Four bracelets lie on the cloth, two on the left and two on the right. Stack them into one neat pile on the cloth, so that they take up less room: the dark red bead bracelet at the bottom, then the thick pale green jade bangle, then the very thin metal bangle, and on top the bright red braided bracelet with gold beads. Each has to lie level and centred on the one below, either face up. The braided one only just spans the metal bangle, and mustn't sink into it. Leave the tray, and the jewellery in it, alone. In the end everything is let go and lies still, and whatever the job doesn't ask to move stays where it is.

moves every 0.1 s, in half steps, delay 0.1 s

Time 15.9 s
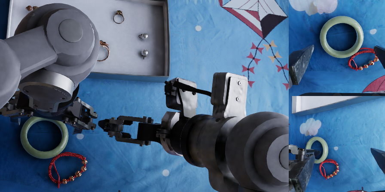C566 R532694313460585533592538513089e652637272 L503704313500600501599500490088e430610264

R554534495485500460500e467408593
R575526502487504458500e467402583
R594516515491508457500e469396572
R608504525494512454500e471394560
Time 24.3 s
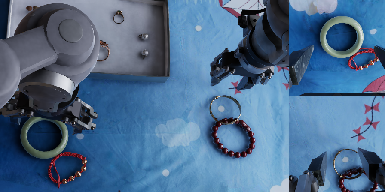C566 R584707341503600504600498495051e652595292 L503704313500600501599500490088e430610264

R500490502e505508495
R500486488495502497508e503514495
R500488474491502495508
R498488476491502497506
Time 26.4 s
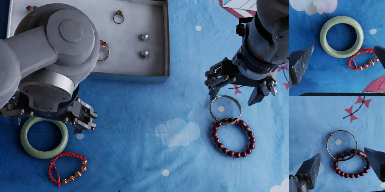C566 R585705333511599492599488492071e650601293 L503704313500600501599500490088e430610264

R496522490500498488500
R503520495
R506518499
R504516497e496494503
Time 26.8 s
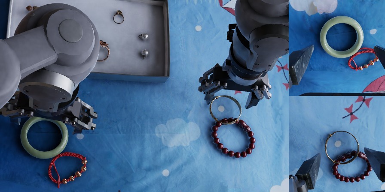C566 R585709332518598492598482492071e646603295 L503704313500600501599500490088e430610264

R502516498e496494503
R504514501
R504514501
R502512498
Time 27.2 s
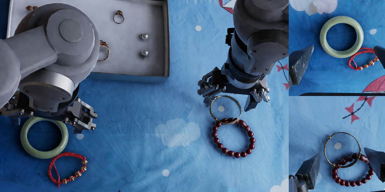C566 R586712332518598492598482492071e645603295 L503704313500600501599500490088e430610264

R502508498
R500506500
R500504500500502500481
R500504500500502500481
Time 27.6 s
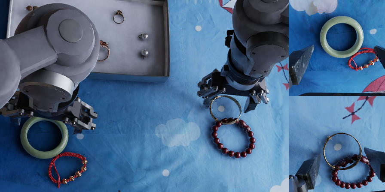C566 R586713332518598492598482492069e645603295 L503704313500600501599500490088e430610264

R500502500500500500486
R500502498500500500493
R500502498500500500493
R500502498500500500493
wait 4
R502474500
R502446500
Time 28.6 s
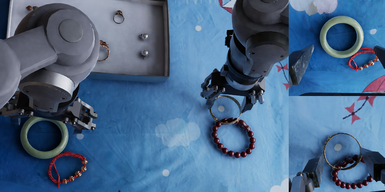C566 R586713331518598492598481492060e645603295 L503704313500600501599500490088e430610264

R497446519507492505490
R489462534512486510490
R490482536515478516490
R488492540517472519490e534480482
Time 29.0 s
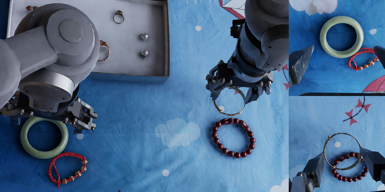C566 R585705335514599498599486499060e649599294 L503704313500600501599500490088e430610264

R493508534513474520490e531486481
R497516529511478516490
R503512516506488509490
R503516504
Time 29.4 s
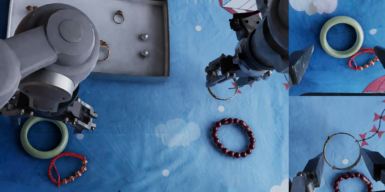C566 R582707342500600509599498515060e654598291 L503704313500600501599500490088e430610264

R501518506e489490510
R501520506e486484512
R505512507
R503510508
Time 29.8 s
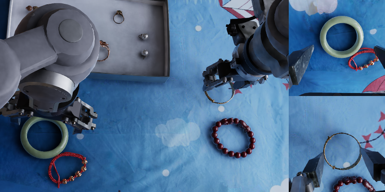C566 R582711341499600509599500517060e653597291 L503704313500600501599500490088e430610264

R501508508
R501510506e489488510
R501512504e488484510
R503506506
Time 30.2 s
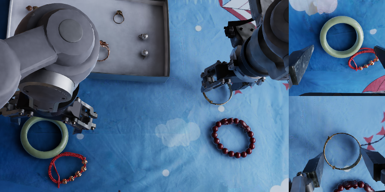C566 R582714342499600509599500517060e652596292 L503704313500600501599500490088e430610264

R503500506
R503498506
R503498506
R501498506
R501498506
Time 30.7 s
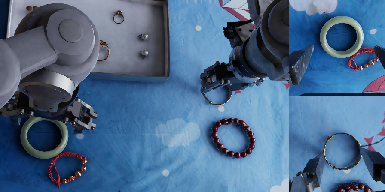C566 R582714342499600509599500517060e651595293 L503704313500600501599500490088e430610264

hold
hold
hold
hold
R500498500500500500514
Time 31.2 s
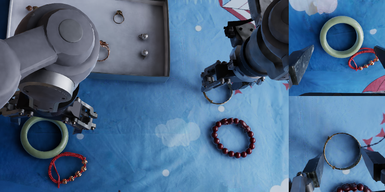C566 R583714342499600509599499517060e651595293 L503704313500600501599500490088e430610264

R500498500500500500513
R500498500500500500510
hold
hold
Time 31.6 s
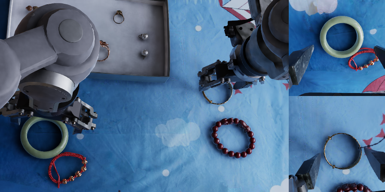C566 R583714343499600509599499517071e651595293 L503704313500600501599500490088e430610264

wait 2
R500476498
R499450496
R503450483500488500500
R509466466500476500500
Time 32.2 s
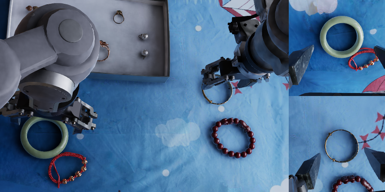C566 R583710342499600509599499516071e652593293 L503704313500600501599500490088e430610264

R513482447496460499507e520454488
R516490437494448499507e487394508
R525494433495444495511
R539494431496442490507
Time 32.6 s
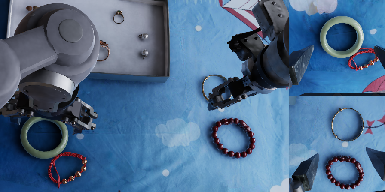C566 R584705331496600506588501547078e654579291 L503704313500600501599500490088e430610264

R530496434495450493508e463412506
R525496441495458493505e468434503
R515498469497478496500
R506500487
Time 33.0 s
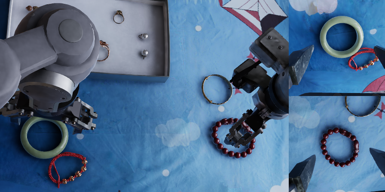C566 R589704319499600502568499574086e648564293 L503704313500600501599500490088e430610264

hold
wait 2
R502520500
R502534500500498500500
R503538495e457494523
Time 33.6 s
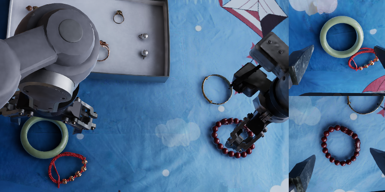C566 R589706318499600502567499575087e647563293 L503704313500600501599500490088e430610264

R499528496e447480523
R508520501
R507518503
R502516500e458486515
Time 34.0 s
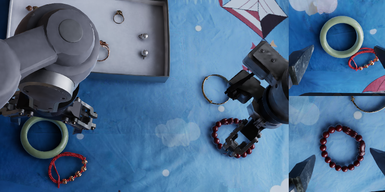C566 R589711318499600502566499575087e640562297 L503704313500600501599500490088e430610264

R500516500e446478517
R507512505
R507514505
R500510500e465490510
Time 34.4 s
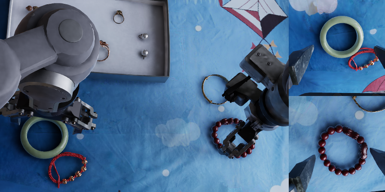C566 R589714318499600502566499575087e633560299 L503704313500600501599500490088e430610264

R500508498e459484509
R505504503
R505502503502498498480
R500500502502498500480
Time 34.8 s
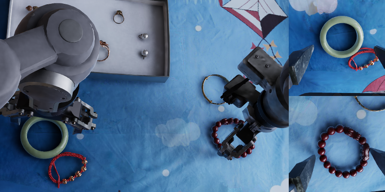C566 R589716317499600502566499575084e629559300 L503704313500600501599500490088e430610264

R500500502500500500485
R502502500500500500492
R502502502500500500492
R502500500500500500492e492496501
Re490496502
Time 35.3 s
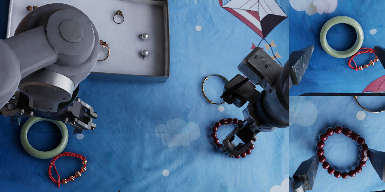C566 R589715318499600502566499575075e628559300 L503704313500600501599500490088e430610264

hold
hold
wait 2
R498484500 L500524498
R498468500 L500546498
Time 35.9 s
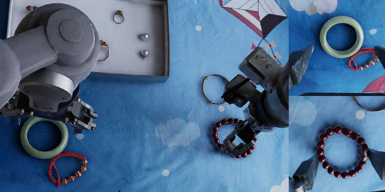C566 R589715318499600502566499575075e627558300 L503704313500600501599500490088e430610264

R474468502 L499546494
R449474500e450474504 L497532496e503478516
R431484499e435484511 L498522500e501464520
R427490502 L490516504
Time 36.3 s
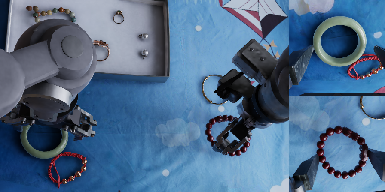C566 R582710317499600502567500575075e623554300 L503712313501600500599499490088e431611265

R428496504 L496516501
R454498504 L498510498e502478512
R454500502 L500506498e503470516
R441502502 L496500503
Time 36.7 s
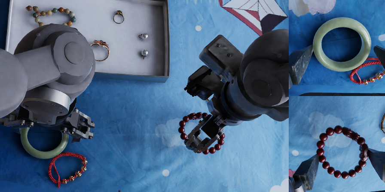C566 R571709317499600502566499575075e614554302 L503714313500600500599500490088e432608267

R421502501e470528513 L498502500
R452500502e493526509
R449502500 L500502500500498500483e504470513
R445502501 L500502500500498500483e505462517
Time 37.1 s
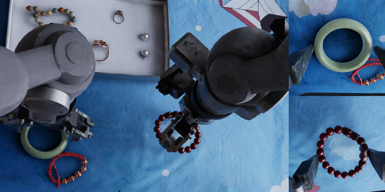C566 R560709317499600502566499576075e609557303 L503715313500600501599500490088e432606268

R441502502 L494498501500502500487
R454502502e491528510 L496498501500500500491
R472502503e508530509 L496500501500500500491
R478510500 L496500501500500500491e506472513
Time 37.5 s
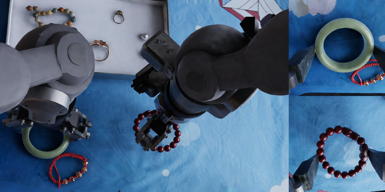C566 R550709317499600502566499576075e604561305 L503715313501600500599499490081e433601271

R484516503 Le509466517
R486518502 L494498503
R488514502e505530507
R488512504e509530507
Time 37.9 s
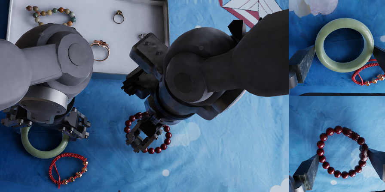C566 R547712316499600502566499576075e603565306 L502715313501600500599499490081e434597272

R490510502 Le508478513
R496510503 Le511472514
R500514502 L496500501
R500512502
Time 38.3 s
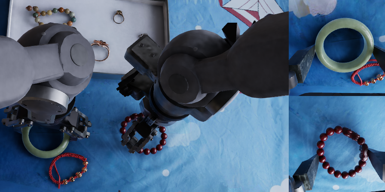C566 R545714316499600502566500575075e604568307 L503715313501600500600499490081e435594274

R500506502e509516503
R501502504e511512502 Le505490505
Le505490505
hold
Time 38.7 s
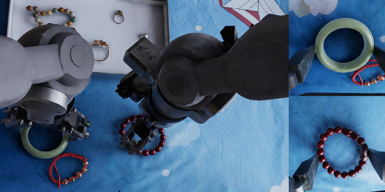C566 R545715316499600502566499575075e605570307 L502715313501600500600499490081e436593274

R501500504
hold
hold
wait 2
R500500500500500500514
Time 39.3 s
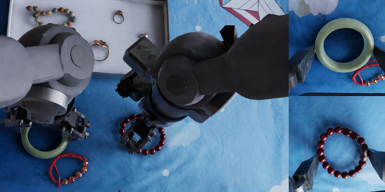C566 R545715317499600502566499575075e605571307 L502715313501600500600499490081e436592275

R500500500500500500513
R500500500500500500510
hold
hold
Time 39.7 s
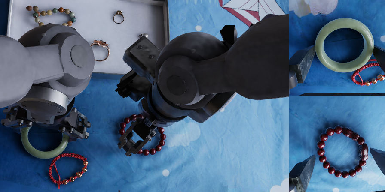C566 R545715317499600502566499575087e606570307 L502715313501600500600499490081e436592275

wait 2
R502468500 L500474500
R502438500 L500450500
R515442516500508500500 L519454507
R533464529500518500500 L540472508
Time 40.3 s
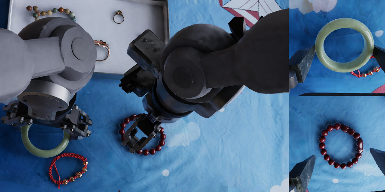C566 R546708317499600502567499575087e608566306 L503709312500600500600500490081e436589275

R551484536502524500500 L561484504
R553492536502528500500 L570488507
R543496527500522500500 L558492509
R544498531500522500494 L554496507
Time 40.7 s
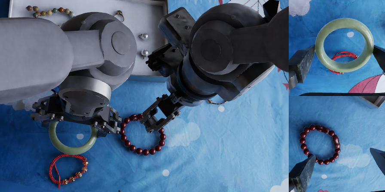C566 R554705322499600502577499564087e614563304 L514706313501600500600499490081e441589280

R551500536500528500494 L560500508
R546502535502524500500 L558500507
R546502535502522500495 L556502507e538536522
R551502536500526500500 L562504508498498502490e542546521
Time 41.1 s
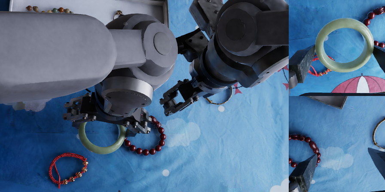C566 R564705329500600502587499549081e621563303 L527705314500600500599500490081e451591286

R546502535502524500500e537512494 L563504504
R542502534502522500500e536514494 L550504506
R535502525498522502500 L534504507
R535502527500518500500 L531504503e519532505
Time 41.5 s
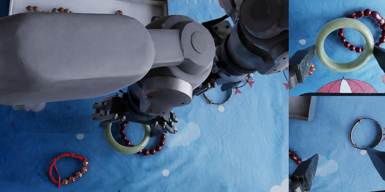C566 R573705336500600502594499534078e627564302 L538706315500600500600500490081e458597290

R532502521500514500500 L525504504e512536500
R525502514500512500494 L514504502
R520502513500512500494 L505500503
R516502510500508500500e524520496 L499500504
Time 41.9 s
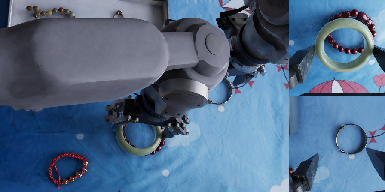C566 R578705339500600502597499525077e630565301 L542707314500600499600500490081e461601291

R514502510500508500500e528522495 L499500504
R507502507500508502500 L499500504
R508500509500506500500 L499500504e497514496
R512500508500506500500 Le495514495
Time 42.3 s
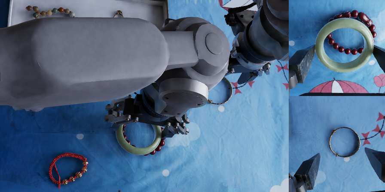C566 R581706341500600502598499519073e635568300 L542707315500600499600500490081e461601291

R507502505e517516495
Re516516497 L496500503
R496502499 L496500503
L496500503
